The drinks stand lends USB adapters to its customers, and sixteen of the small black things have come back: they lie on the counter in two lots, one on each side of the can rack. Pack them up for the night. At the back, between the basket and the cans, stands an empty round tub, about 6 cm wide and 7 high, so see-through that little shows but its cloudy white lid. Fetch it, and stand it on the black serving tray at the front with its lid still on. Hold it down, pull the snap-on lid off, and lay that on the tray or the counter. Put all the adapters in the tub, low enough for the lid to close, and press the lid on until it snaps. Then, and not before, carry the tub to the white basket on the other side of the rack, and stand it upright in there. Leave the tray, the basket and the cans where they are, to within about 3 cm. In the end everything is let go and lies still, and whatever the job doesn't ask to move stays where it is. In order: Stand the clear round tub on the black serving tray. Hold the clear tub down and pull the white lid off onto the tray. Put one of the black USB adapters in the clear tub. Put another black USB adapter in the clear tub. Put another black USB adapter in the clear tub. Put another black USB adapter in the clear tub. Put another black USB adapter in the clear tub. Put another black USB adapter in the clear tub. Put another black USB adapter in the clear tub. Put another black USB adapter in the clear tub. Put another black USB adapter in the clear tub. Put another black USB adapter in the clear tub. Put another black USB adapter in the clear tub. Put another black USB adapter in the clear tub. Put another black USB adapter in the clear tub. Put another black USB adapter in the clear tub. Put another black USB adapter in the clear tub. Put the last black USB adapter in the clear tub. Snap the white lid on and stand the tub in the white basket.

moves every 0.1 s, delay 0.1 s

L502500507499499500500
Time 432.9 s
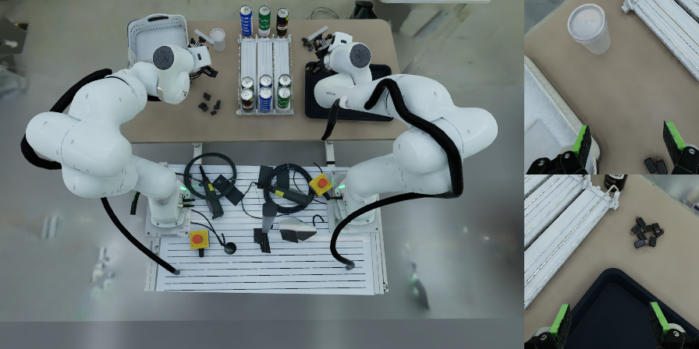C576 R551763433480584550581486557084e598655308 L437764430517585550584514448085e393655305

L503499513499498499500
L505498524498496499500
L506498529497495499500
L507498532496494499500
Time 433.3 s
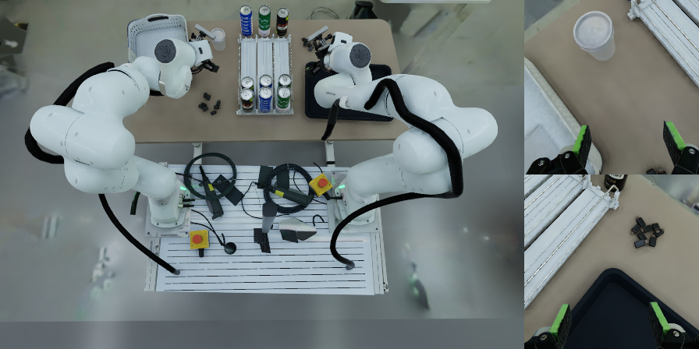C576 R551763433480584550581486557084e598655308 L438763436516586549586511451085e395655310

L508498532496494498500
L507498531497495498500
L507498530497495499500
L506498530496495499500
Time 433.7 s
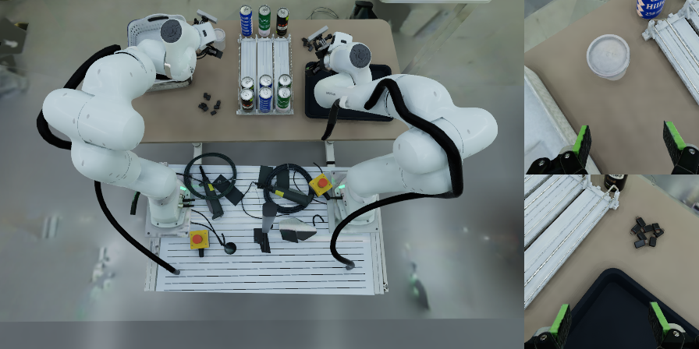C576 R551763433480584550581486557084e598655308 L441762449515588546590507458085e399656321

L506498531496495499500
L504498519498497499500
L504499516499497499500
L503498515498497499500
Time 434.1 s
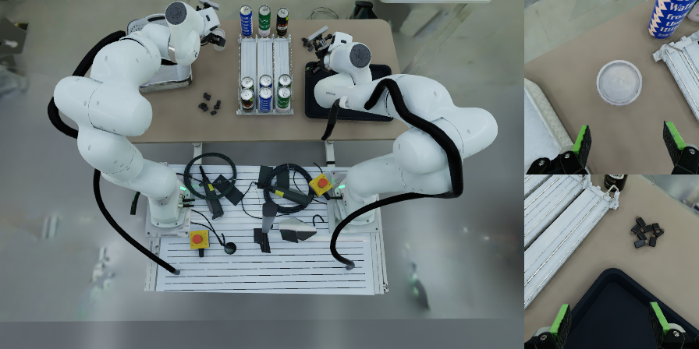C576 R551763433480584550581486557084e598655308 L443762459514589543593504463085e401659331

L504498520498497499500
L502500513
L502500508499498500500
L501498508
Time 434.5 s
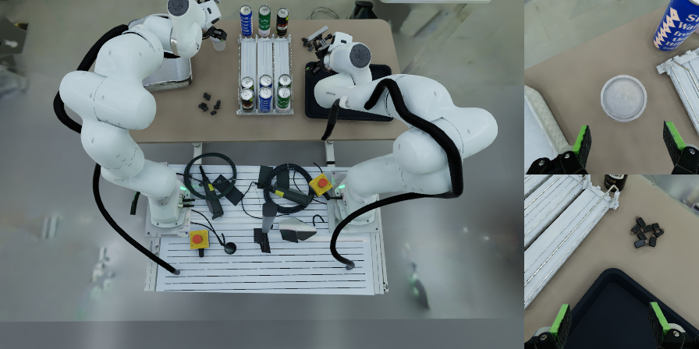C576 R551763433480584550581486557084e598655308 L444762465513590542594502466085e402660335

L502498511499498500500
L502500510
L501500507499499499500
L501499507
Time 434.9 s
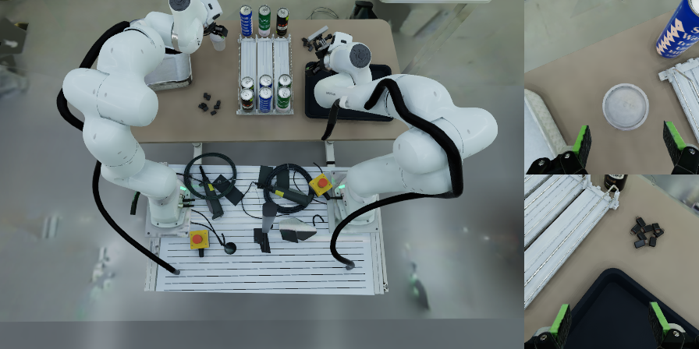C576 R551763433480584550581486557084e598655308 L444761469513590541595501468085e403662338

L501499508499498500500
L501500506
L501500504
hold
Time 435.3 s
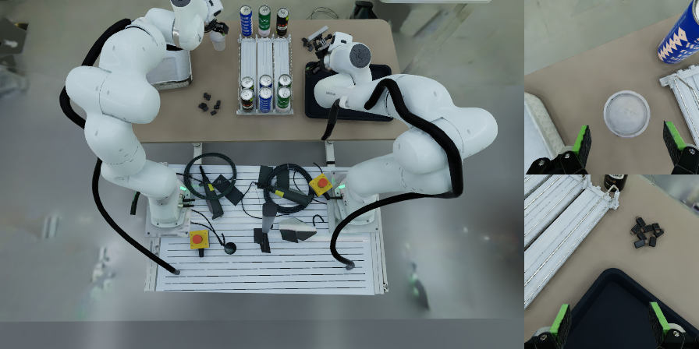C576 R551763433480584550581486557084e598655308 L445761471512591540595500470085e404663340

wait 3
L502508500
L504516500
L505523504
L505523508
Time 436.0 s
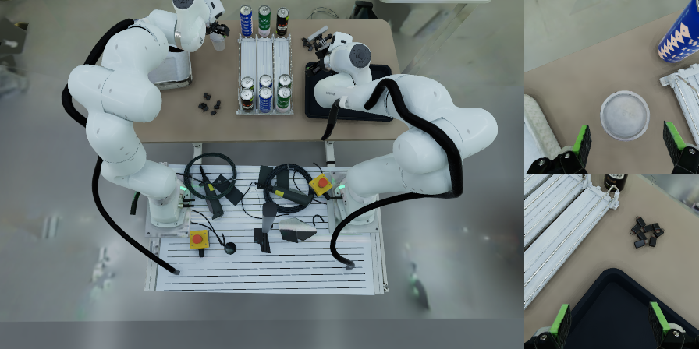C576 R551763433480584550581486557084e598655308 L446765471512591540595500470085e405664342

L503518508
L503514507
L501506504
L500501502
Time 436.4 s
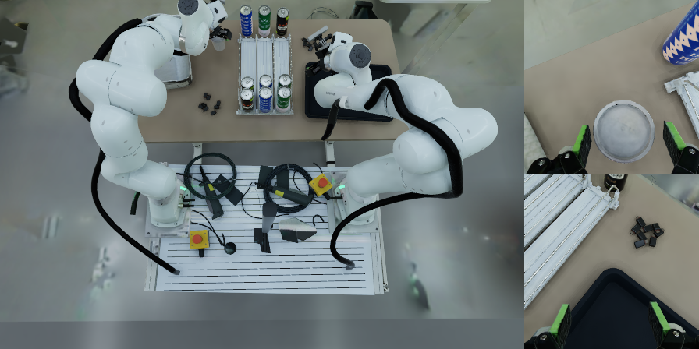C576 R551763433480584550581486557084e598655308 L447773474512591540595500470085e406666347

L500498501500500499460
L499499500500500500460
L499500499500500500460
L500500499500500500460
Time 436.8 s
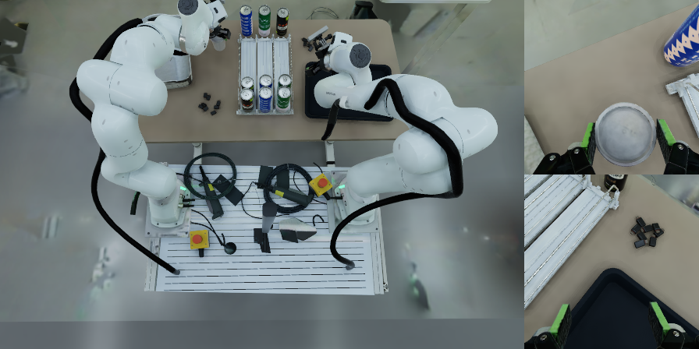C576 R551763433480584550581486557084e598655308 L447773474512591540595500470069e406667347

L500494499500500500460
L500488500500500500460
L500473500500500500460
L500463500
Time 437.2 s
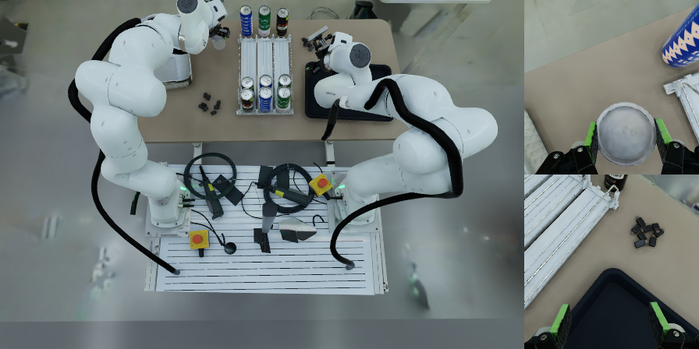C576 R551763433480584550581486557084e598655308 L447769474512591541595500470067e406666346

L500475499
L499493499
L500506501
L501503503
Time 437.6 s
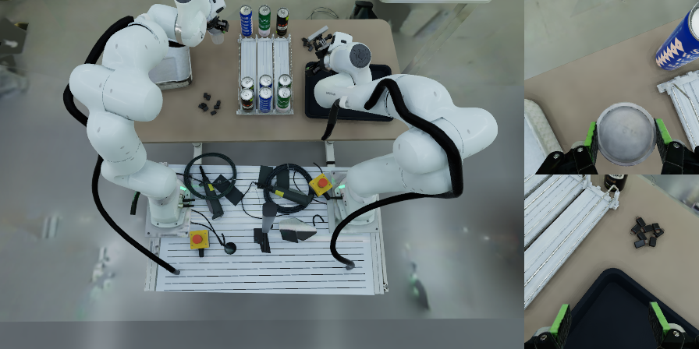C576 R551763433480584550581486557084e598655308 L447761474512591540595500470067e405664342

L500498501
hold
hold
hold
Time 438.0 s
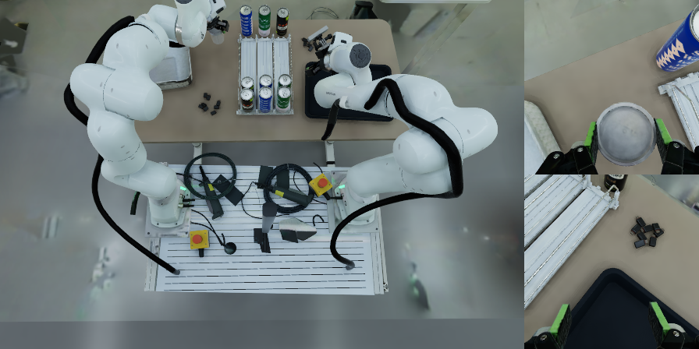C576 R551763433480584550581486557084e599655308 L447761474512591540595500470067e405664342

hold
R502500498499497500494 L506496496500501500490
R504501495498494499494 L512491492500502500490
R508500490496489499500 L519484486500504500490
R510500486494485499500 L521481483500504500490
R512500484493483499500 L522481483500505500490
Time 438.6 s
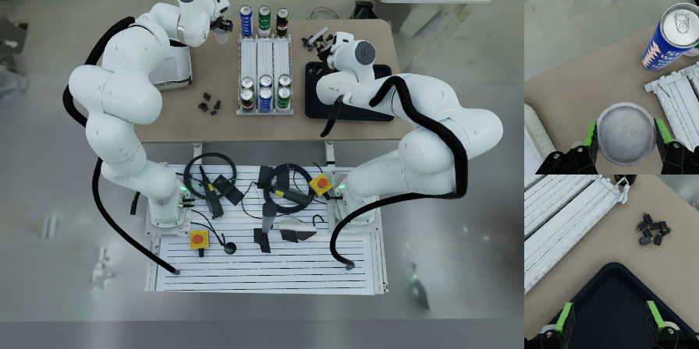C576 R553763430476587544573486567078e603656307 L453757470514591540594500466067e405663340

R512500485493482499500 L523482483499505500490
R511500485493482499500 L523482484499504500490
R512501485493483499500 L523480484500504500490
R512501485493483499500 L523480483500504500490
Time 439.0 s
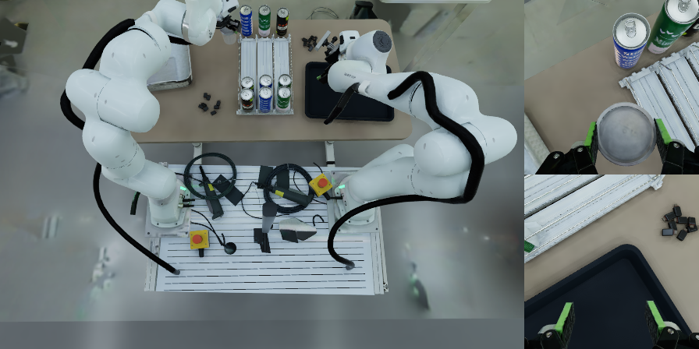C576 R559764424470591528553492584078e611656305 L463749464517591538591500460067e405660334

R511502485493482499500 L522481483500504500490
R511501486495484502500 L522481484500504500490
R511502486497485504500 L523481485500505500490
R510503486500488510500 L523483484500505501490
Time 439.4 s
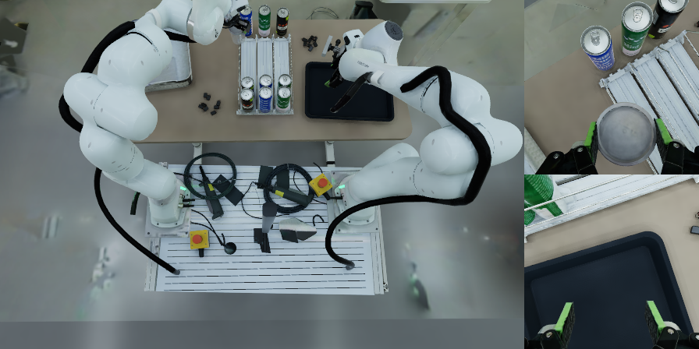C576 R564765418465593512531499595078e615657305 L473740457520591537589500454067e405659330

R508503487501491516500 L523483483500504500490
R508503488502491518500 L524485483500504500490
R508503488502491518500 L525485482500504500490
R507503489502491517500 L526487482500504500490
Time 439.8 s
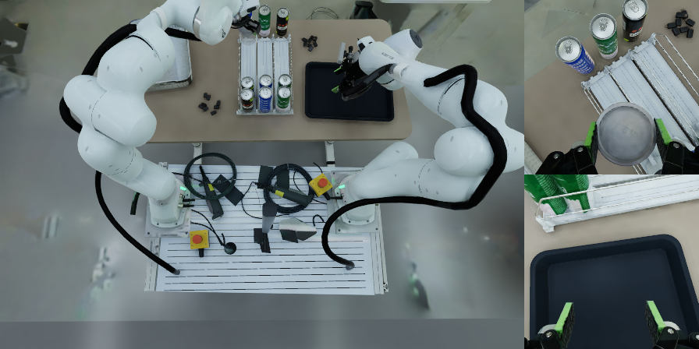C576 R568767413445584506516504599078e624660304 L484733450522591536585500447067e406658327

R508504489502491518500 L526489482500504500490
R508504489502491518500 L525491482500504501490
R508503490502491517500 L526492482500504501490
R507503491501492514500 L528494482500504500490
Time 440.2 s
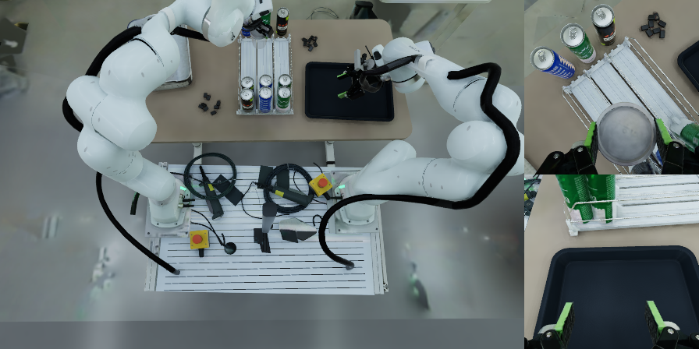C576 R572768408426567499502504600078e632663306 L495729442525591534581500442067e407658325

R506503493501494512500 L528496482500504500490
R505503495501494511500 L527499483500504500490
R506503494502494512500 L528499482500504501490
R507503494501494512500 L528500482500504500490
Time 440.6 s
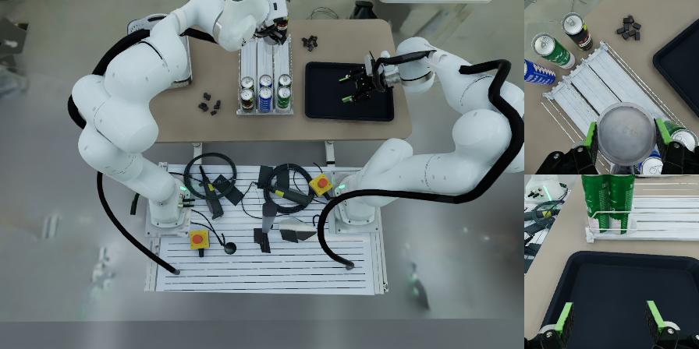C576 R575770404415553492492502600078e636665311 L507727434527591532577500436067e409658325

R507503493501494511500 L529500483500504500490
R504502497501496506500 L528500483501504500490
L528500482501504500490
L528500481500504500490
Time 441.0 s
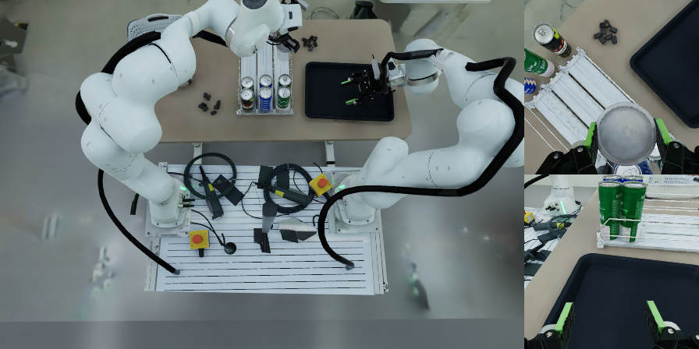C576 R577771402410542487486500599078e641667316 L519727426529591531573500431067e412659326

L528500483500504500490
L529501484500504501490
L529502482500504501490
L528504482500504500490
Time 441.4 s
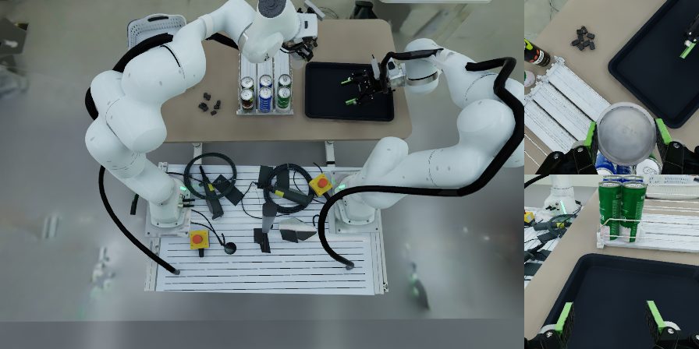C576 R577771402410542487485500599078e641667316 L531728418531591528568500427067e415661328

L527507483501504500490
L527512484501504500490
L527515484500504500490
L524518486500504499490
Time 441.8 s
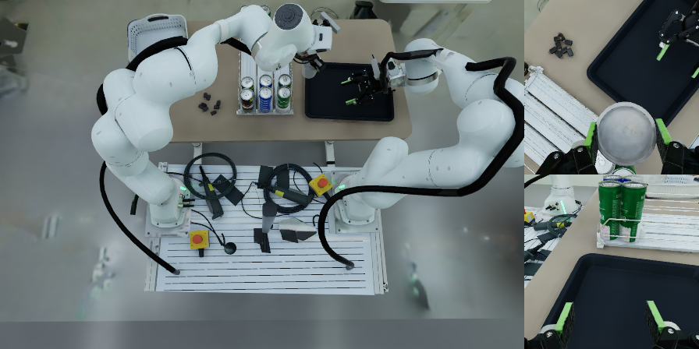C576 R577771402410542487485500599078e641667316 L543732410532591526563500422067e420663330

L522521488500504499490
L519526489501504500490
L517529490501504500490
L515530493501504500490
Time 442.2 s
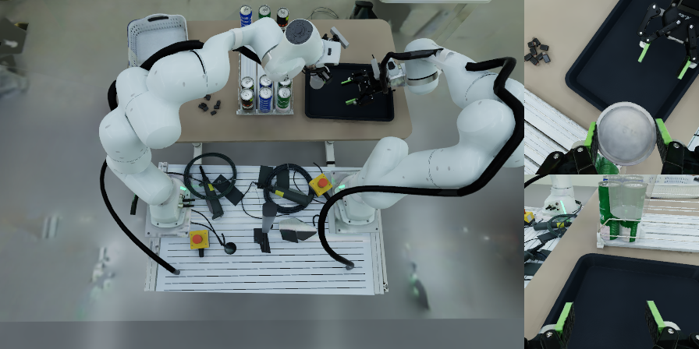C576 R577771402410542487485500599078e641667316 L551741405534591524558500418067e425666333

L513530493500505500490
L512531494500505500490
L512531493500504499490
L511530494501504499490
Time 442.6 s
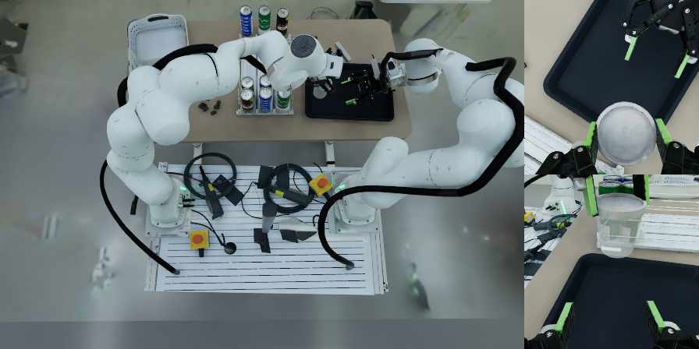C576 R577771402410542487485500599078e641667316 L556754402535591521552500415067e429670337

L509526496501503499490
L506519498501502500490
L503515500
L502513500
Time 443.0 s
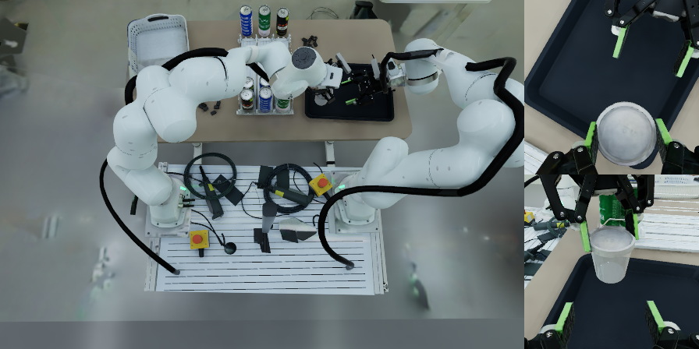C576 R577771402410542487485500599078e641667316 L559764400536591520549500413067e433673339

L501513501
L501512501
L501509500
L501507500
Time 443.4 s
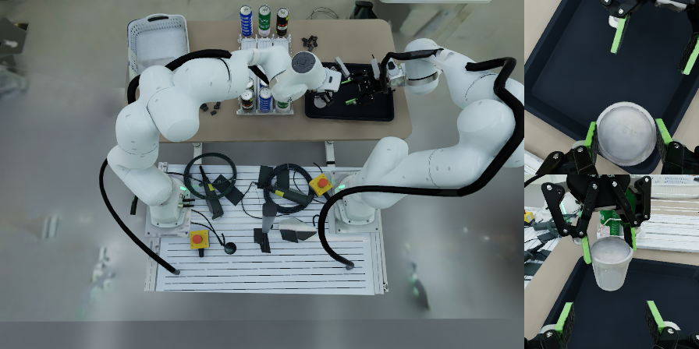C576 R577771402410542487485500599078e641667316 L559769400536591520548500412067e434674340

L501506501
L501505501
L501504501
L501503500
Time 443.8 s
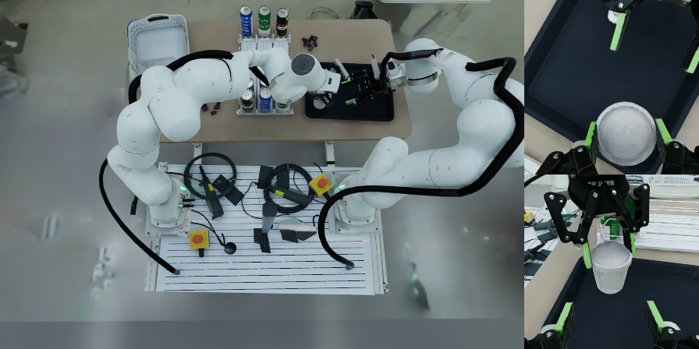C576 R577771402410542487485500599078e641667316 L559771400536591520548500412067e434675341

L501503501
L502503501
L502504501
L501503500
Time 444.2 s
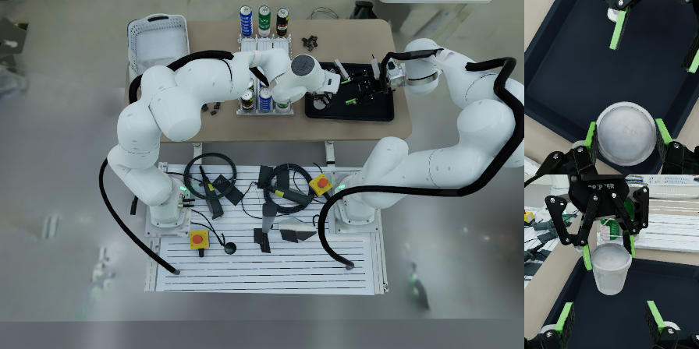C576 R577771402410542487485500599078e641667316 L559772400536591520548500412067e435675341

L501503500
L501503500
L501503500
L501503500
L501503500
L501503500
L501503500
R493502499 L500503500
R486505499 L500503500
